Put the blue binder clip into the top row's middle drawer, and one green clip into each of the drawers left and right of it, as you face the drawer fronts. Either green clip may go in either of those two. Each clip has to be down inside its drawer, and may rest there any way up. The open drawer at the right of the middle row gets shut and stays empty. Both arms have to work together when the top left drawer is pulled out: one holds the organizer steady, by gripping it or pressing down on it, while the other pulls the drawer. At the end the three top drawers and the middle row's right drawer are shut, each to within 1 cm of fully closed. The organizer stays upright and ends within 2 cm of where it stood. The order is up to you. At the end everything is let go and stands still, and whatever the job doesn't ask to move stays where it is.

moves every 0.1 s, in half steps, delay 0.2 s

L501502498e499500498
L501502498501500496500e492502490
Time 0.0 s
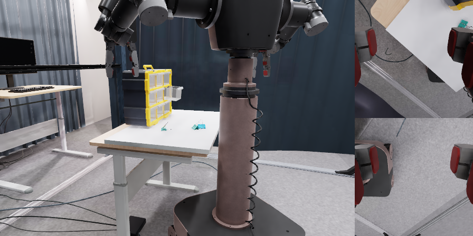C513 R628515627504600498588498547104e655461616 L438509533501600500589500545104e429456503

L498506491502502494500e486504482
L498510485500502492500e480506472
L496512483501504488500e477506463
L493512478504504486500e473506452
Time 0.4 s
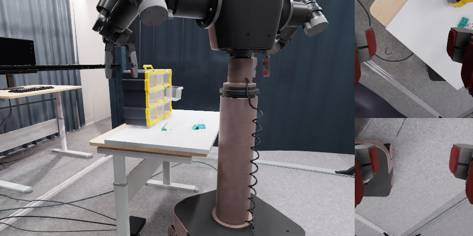C513 R628515627504600498588498547105e655461616 L438511531504600500590497542106e426457499

L492510475505504487500e469504442
L489508472505504487500e469500436
L485504471507504487500e469498428
L482500473511506488500e471492420
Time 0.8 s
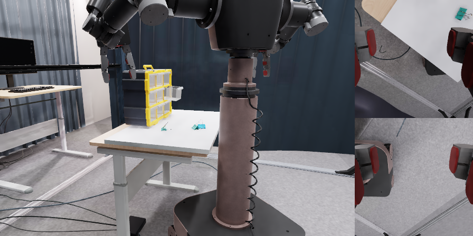C513 R628515627504600498588498547105e655461616 L436514525514599502592487537106e421458487

L478492474513506491500e475486413
L474484475516506494500e478478410
L469476475519510499500e483470405
L464468478520510503500e491460407
